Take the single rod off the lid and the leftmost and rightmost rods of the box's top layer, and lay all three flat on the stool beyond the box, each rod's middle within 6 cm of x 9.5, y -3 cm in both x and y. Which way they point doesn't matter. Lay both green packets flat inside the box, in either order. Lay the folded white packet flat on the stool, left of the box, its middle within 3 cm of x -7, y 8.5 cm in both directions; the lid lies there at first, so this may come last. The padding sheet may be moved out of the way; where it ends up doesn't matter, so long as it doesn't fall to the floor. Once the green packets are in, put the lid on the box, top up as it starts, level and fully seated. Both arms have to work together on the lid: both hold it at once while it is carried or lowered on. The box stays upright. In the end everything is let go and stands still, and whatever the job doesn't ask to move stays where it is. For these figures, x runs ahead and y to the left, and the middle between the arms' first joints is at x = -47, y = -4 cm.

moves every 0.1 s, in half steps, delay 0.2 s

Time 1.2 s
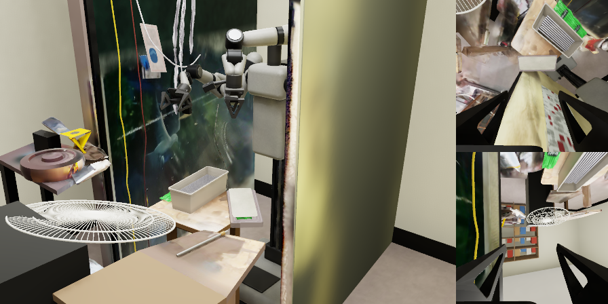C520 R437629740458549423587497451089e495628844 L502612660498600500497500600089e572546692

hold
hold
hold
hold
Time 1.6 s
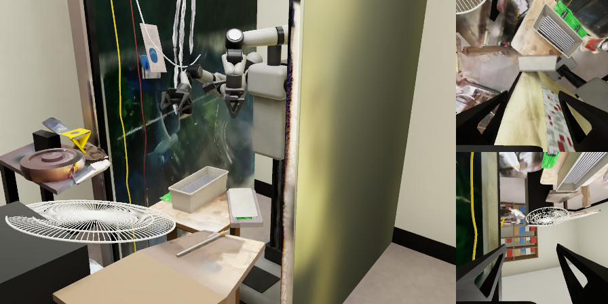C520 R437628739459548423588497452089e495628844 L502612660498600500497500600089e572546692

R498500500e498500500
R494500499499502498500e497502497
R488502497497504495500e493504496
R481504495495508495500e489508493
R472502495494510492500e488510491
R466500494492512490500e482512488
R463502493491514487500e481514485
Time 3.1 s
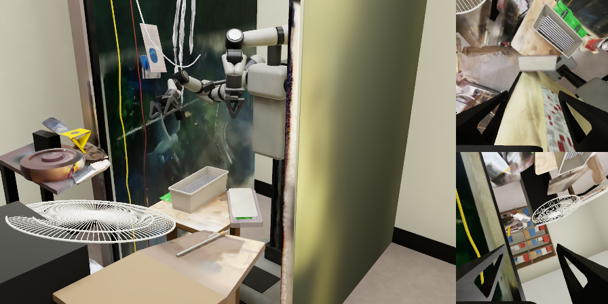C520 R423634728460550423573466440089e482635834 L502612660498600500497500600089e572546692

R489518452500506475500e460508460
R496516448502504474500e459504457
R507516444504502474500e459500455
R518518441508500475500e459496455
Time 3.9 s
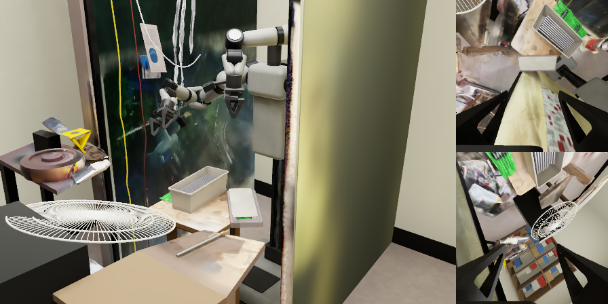C520 R431644705481567429557448436089e466635818 L502612660498600500497500600089e572546692

R567520454524486485500e467478451
R568518465525484490500e470474454
R574518473529484492500e472472454
R574522483530482495500e476470455
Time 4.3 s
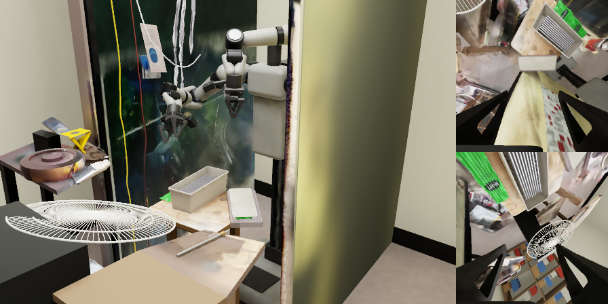C520 R446649696497580440558452434089e459631808 L502612660498600500497500600089e572546692

R572520493529480499500e477470458
R565520501531482501500e481468460
R566522510532482504500e484468463
R558520516532482506500e486468466
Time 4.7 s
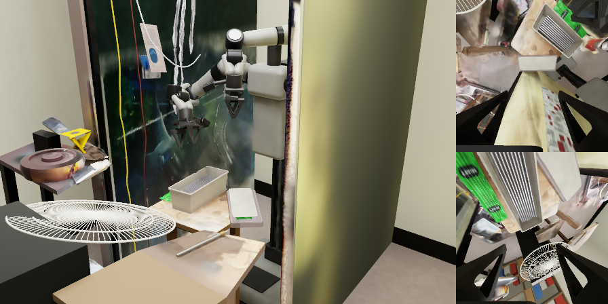C520 R462655695506591459567465434089e455625800 L502612660498600500497500600089e572546692

R550518524529482507500e489468469
R541518526529484509500e490470473
R534518529526486510500e492470475
R528516529524486510500e495474478
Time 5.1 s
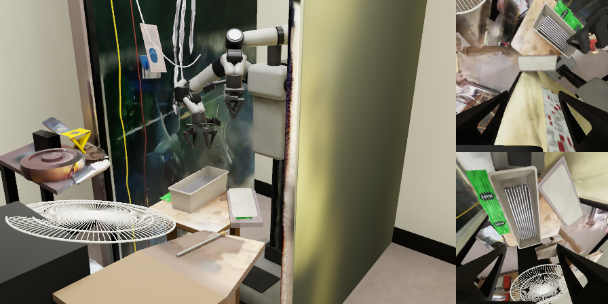C520 R474659699507598480576482438089e453619794 L502612660498600500497500600089e572546692

R522514530522488510500e496476483
R514512526519490509500e497482485
R509510521515492508500e498486489
R505508515511496505500e498490491
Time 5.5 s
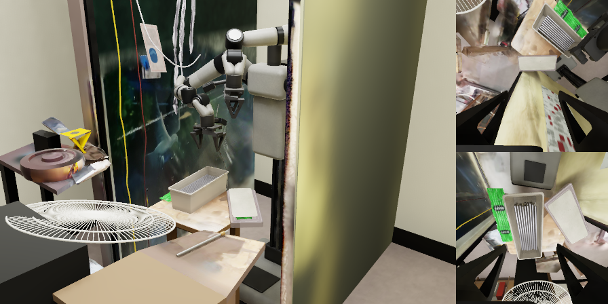C520 R480662705503600494582495444089e452614791 L502612660498600500497500600089e572546692

R503506511508498502500e499494494
R497504505e499498496
R495506503
R497506503
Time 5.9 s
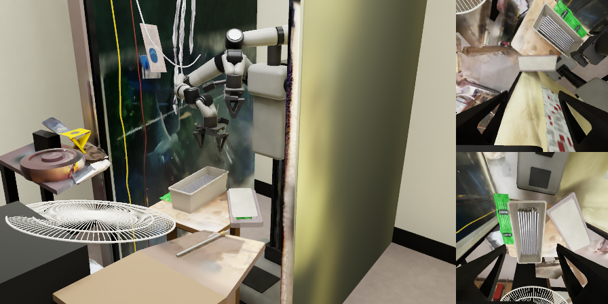C520 R481662707501600499584498445089e451613790 L502612660498600500497500600089e572546692

R497506503
R497506503
R498504501
hold
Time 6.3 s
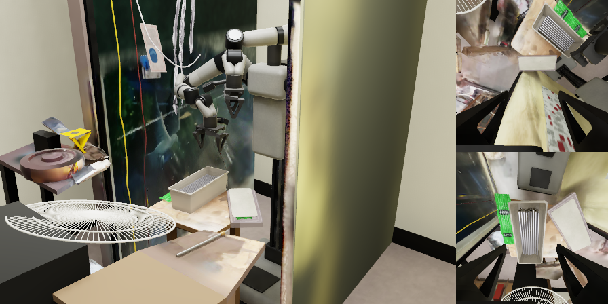C520 R481662707501600499584499445089e451613790 L502612660498600500497500600089e572546692

hold
hold
Le492484525
Le484470550
L495492503e476464564
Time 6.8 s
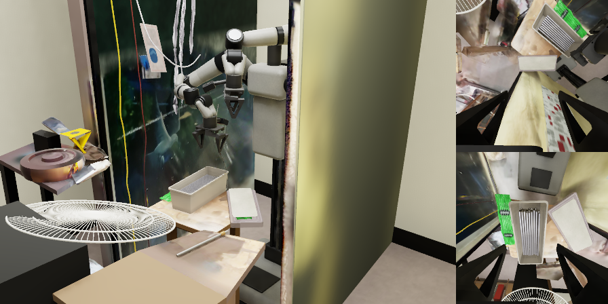C520 R481663707501600500584499445089e451613790 L503613660498600500496500600089e571545694

L488486505e473466570
L494490501
L497492495
L499492494
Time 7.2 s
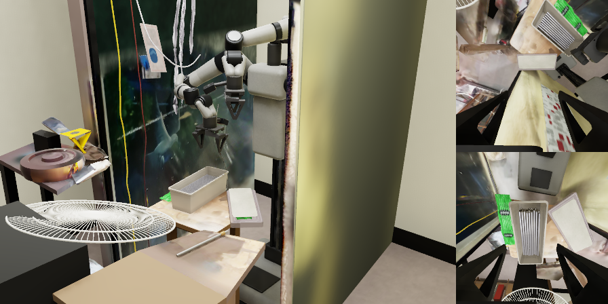C520 R481663707501600500584499445089e451613790 L503614661500600500497500600089e569541701

L499494494
L501496496
hold
hold
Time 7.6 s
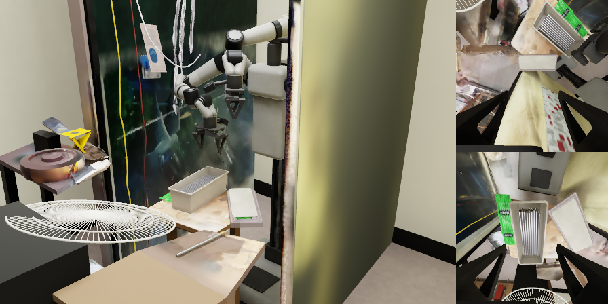C520 R481663707501600500584499445089e451613790 L503612660498600500496500600089e568540703

hold
hold
R492512475500500500460 L512526495500500498460
R479526450502498500460 L521552489501502494460
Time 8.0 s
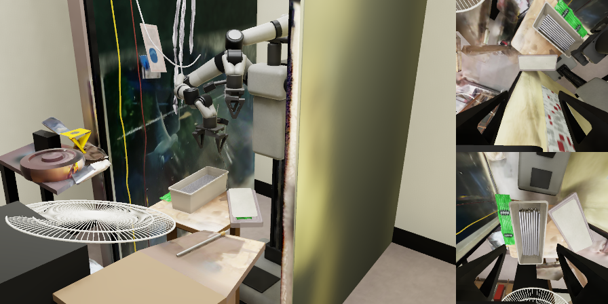C520 R481663707501600500584499445089e452613788 L503612660498600500496500600089e568540703

R483522451500498500460e502486449 L522550487499502494460
R484516447498498501460e502480449 L525558490501502494460
R478516437498498501475 L526560488501502494462
R472524427498500500491 L532570485502500492477
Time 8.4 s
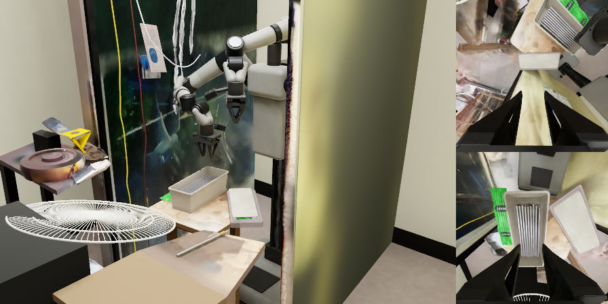C520 R477668700501600503584501446023e452614780 L505620658501600499498501600023e567542701

R489514450e507486452 L523552491501500494500
R489514452e508476450 L522550493501500494500
R479516441 L524558487501502494500
R472522427498500500500 L532572487502502492500
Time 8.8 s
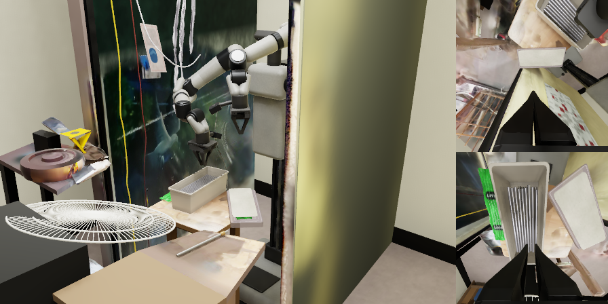C520 R473674690502600504584500446012e454613769 L510630656505600499499501600000e567545697

R494514449e520486443 L527554490501502494500
R495518452e522478442 L523550491501502494500
R481520442 L524558485499502494500
R474524430500500500500 L530570485500502492500
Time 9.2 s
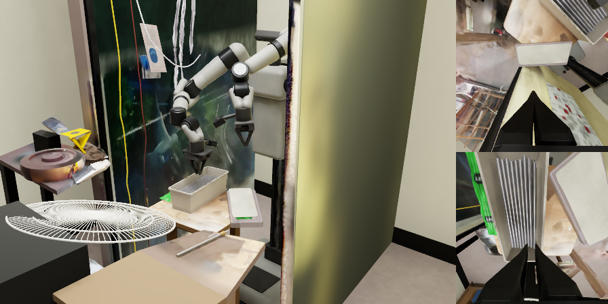C520 R469679680502600504584500446012e459612757 L514641654508600501500499600000e567548693

R499516452 L525552492501500494500
R515526471 L521548489499502496500
R509538481e523512473 L525558483499504494500
R497550487e526516469 L533574483500504492500
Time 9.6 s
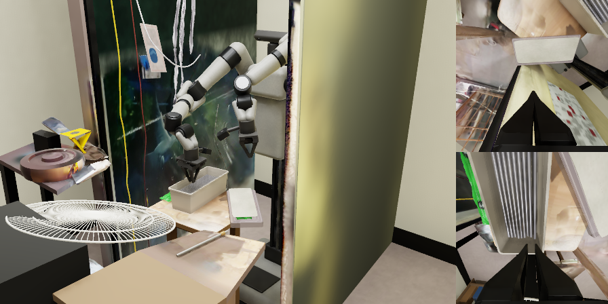C520 R465683670501600504585501447012e465612746 L518651652511599502500498600000e566553689

R502528490 L527554490500500492500
R511508490 L521546489499502494500
R508498494 L523554483498504493500e501538471
R501498496 L531570481498504493500e502548466
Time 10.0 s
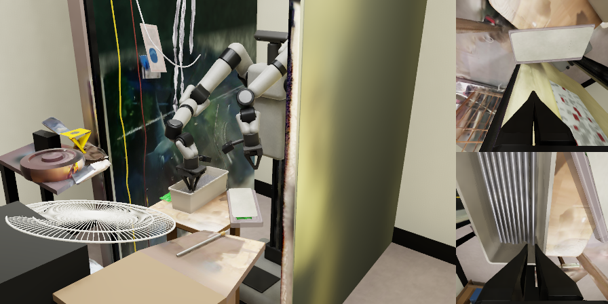C520 R464690669501600505584502446012e468614743 L523662651515599503501497600000e565558684

L524552495
L528548488499500494500
L526556479498502493500
L529570480498502491500
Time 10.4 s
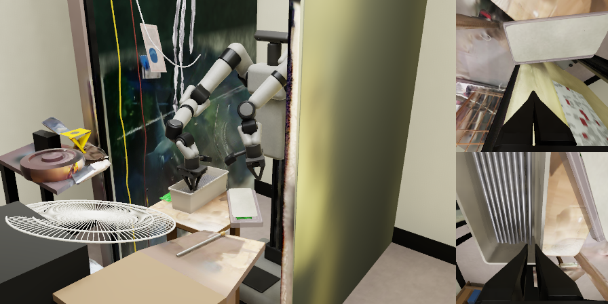C520 R465690668502600504584501446012e468614742 L527672649519598503503496600000e564564680

L524552495501502494500
L518548492501504496500e500538482
L522550485498504493500
L525558490499502494500
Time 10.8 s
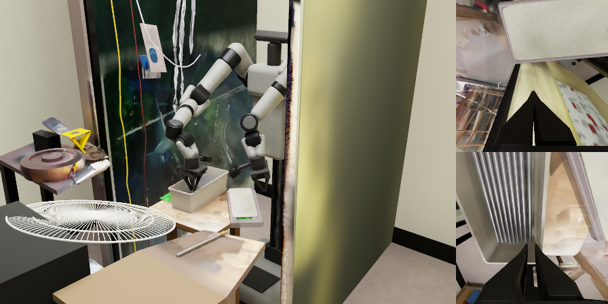C520 R465690668502600504584500446012e468614742 L531682646522597502504497600000e563571677

L529552492500502492500
L516530492
L508522494
L510524494
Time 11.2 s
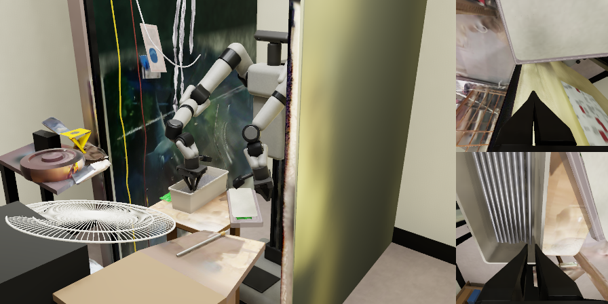C520 R465690668502600504584500446012e468614742 L535691644526597503503496600000e562577675

L514526493499502498500
L514522495
L510520494499504496500
Re500490498 L508518494
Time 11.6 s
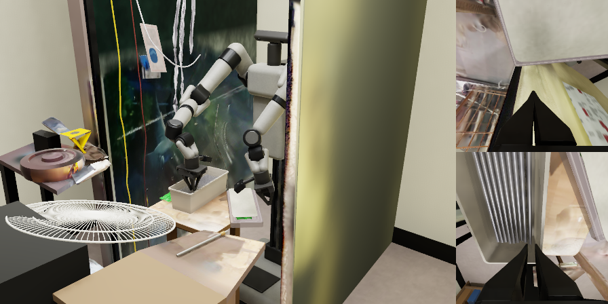C520 R465690668502600504584500446012e468614742 L536694643526597503504496600000e561579674

Re500488498 L509518496e506520491
L511518498e508520492
L506514501
L513508499
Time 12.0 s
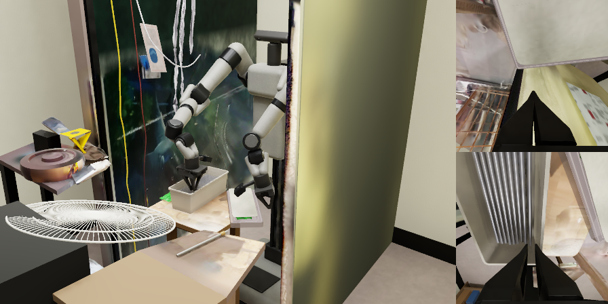C520 R465690669502600504585500447012e468613742 L535697642526597501506497600000e561582673

L509504498
L507502498
L507502498
L507502498
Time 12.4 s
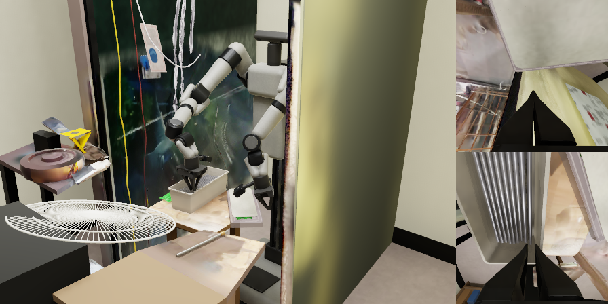C520 R465689668502600504584500446012e468613742 L536698643526596502506496600000e561583673

L506502499
L504502501
hold
hold
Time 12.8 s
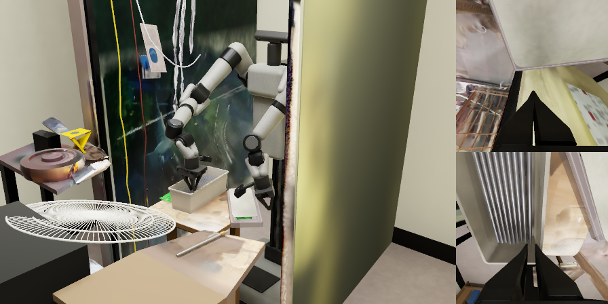C520 R465690668502600504584500446012e468613742 L537698642527596502506496600000e561583673

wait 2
R500510500
R500520500
R502522500
R505520503
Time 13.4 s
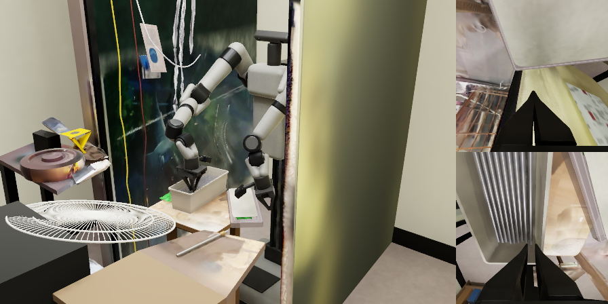C520 R464691668501600504584501446012e468613742 L537698643527596502506496600000e561583673

R505516503
R502514500
R504514501
R508514500
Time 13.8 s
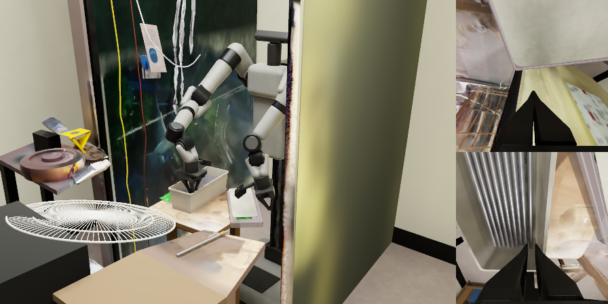C520 R464694668501600504584501446012e469615741 L537698643527596502506496600000e561583673

R511514498
R510514502
R507512504
R507510504
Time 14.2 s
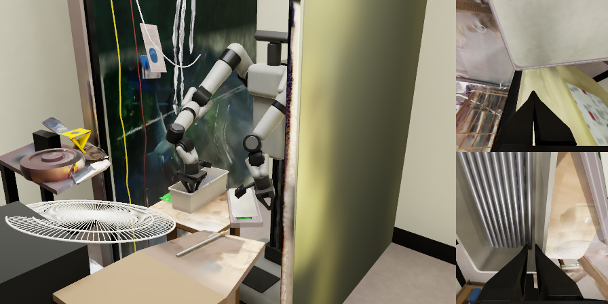C520 R464695667501600503584501447012e470616740 L537698643527596502506496600000e561583673

R509510504
R507510504
R507510504
R507510504
